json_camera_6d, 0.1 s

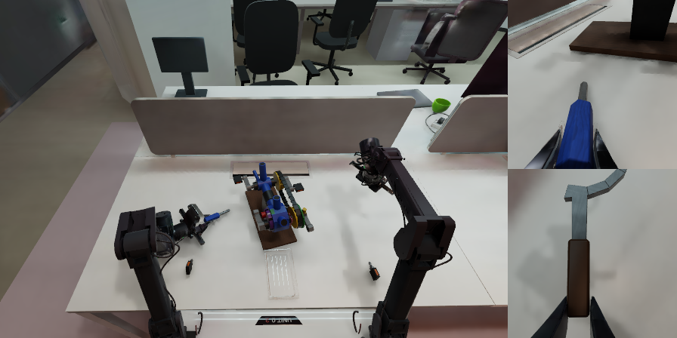R 431 57 911, 34 36 87, 60 63 -49, 18. L -173 199 978, 73 -23 65, 61 65 -45, 23. Camera 890, 0 -67 -74
{"right": {"position": [0.431, 0.057, 0.911], "rotation": [0.723, -0.691, 0.006, 0.604, 0.627, -0.492], "gripper": 0.018}, "left": {"position": [-0.173, 0.199, 0.978], "rotation": [0.318, -0.721, -0.616, 0.607, 0.654, -0.452], "gripper": 0.023}}

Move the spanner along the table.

{"right": {"position": [0.443, 0.081, 0.917], "rotation": [0.719, -0.694, -0.044, 0.568, 0.623, -0.538], "gripper": 0.000}, "left": {"position": [-0.173, 0.199, 0.978], "rotation": [0.318, -0.721, -0.616, 0.607, 0.654, -0.452], "gripper": 0.000}}
